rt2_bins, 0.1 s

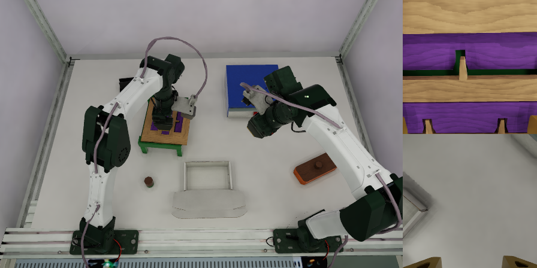R 282 -153 217, 32 29 -90, 67 -74 0, 32. L 387 124 96, 0 0 -100, -99 11 -1, 68. Camera -168 6 954, 50 0 -87, -1 -100 -1

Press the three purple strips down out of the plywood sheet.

0 128 128 128 128 128 128 172 128 128 126 128 128 128 66
